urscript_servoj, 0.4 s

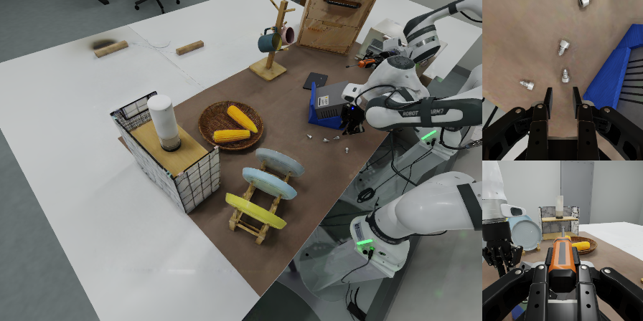R joints 21 -9 -9 -154 120 104 -151, 437 -55 237, 32 94 10, 95 -32 0, 25. L joints -21 -28 -11 -160 -17 138 -74, 332 181 83, 6 -13 -99, 84 -54 12, 30. Camera 254 958 743, 34 -44 -83, -72 -69 8
servoj([0.3675, -0.1578, -0.1495, -2.6934, 2.1025, 1.8111, -2.6303]) # right
rq_move(182) # right
servoj([-0.3618, -0.4863, -0.1953, -2.7864, -0.2916, 2.4150, -1.2977]) # left
rq_move(167) # left

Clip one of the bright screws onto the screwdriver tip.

servoj([0.3676, -0.1662, -0.1493, -2.6976, 2.1047, 1.8145, -2.6266]) # right
rq_move(254) # right
servoj([-0.3640, -0.4541, -0.2056, -2.7993, -0.3036, 2.4790, -1.2947]) # left
rq_move(168) # left
